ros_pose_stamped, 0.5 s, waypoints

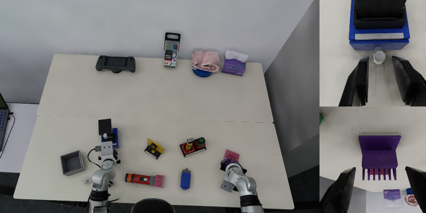R 309 -320 59, 48 -19 -86, 36 93 0, 64. L 348 215 31, 70 12 -71, 17 -98 1, 29. Camera 26 -6 1099, 47 1 -88, 4 -100 1
right_pose: {position: {x: 0.3088, y: -0.3201, z: 0.0585}, orientation: {x: 0.175, y: 0.947, z: -0.049, w: 0.265}}
right_gripper: {position: 0.0642}
left_pose: {position: {x: 0.3483, y: 0.2147, z: 0.0309}, orientation: {x: -0.921, y: -0.082, z: -0.380, w: 0.031}}
left_gripper: {position: 0.0286}

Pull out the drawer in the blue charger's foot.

right_pose: {position: {x: 0.3090, y: -0.3200, z: 0.0586}, orientation: {x: 0.175, y: 0.947, z: -0.049, w: 0.264}}
right_gripper: {position: 0.0651}
left_pose: {position: {x: 0.3545, y: 0.2158, z: 0.0247}, orientation: {x: -0.921, y: -0.082, z: -0.380, w: 0.031}}
left_gripper: {position: 0.0239}
